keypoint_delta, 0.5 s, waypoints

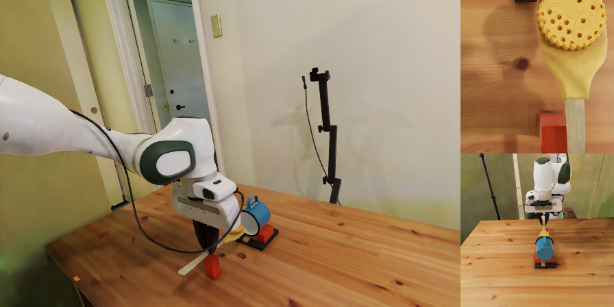R -110 410 537, -3 100 -3, 78 0 -63, 13. Camera 506, -4 29 96, 99 13 0

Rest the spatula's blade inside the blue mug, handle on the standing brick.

R496502503511501493489500507
